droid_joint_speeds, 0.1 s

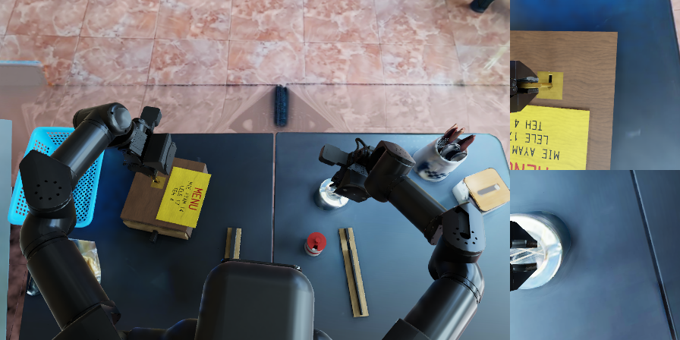R joints -66 -42 93 -73 -29 30 49, 526 -228 89, 6 31 -95, 98 -21 0, 14. L joints -88 43 -109 -59 130 71 30, 485 334 158, 0 1 -100, -10 -99 -1, 4. Camera 40 -1 1257, 40 2 -92, 8 -100 1

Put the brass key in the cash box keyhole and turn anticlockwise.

[0.00, 0.00, 0.00, 0.00, 0.00, 0.00, 0.00, 0.84, 0.00, 0.00, -0.01, 0.01, 0.01, 0.00, -0.01, 1.00]
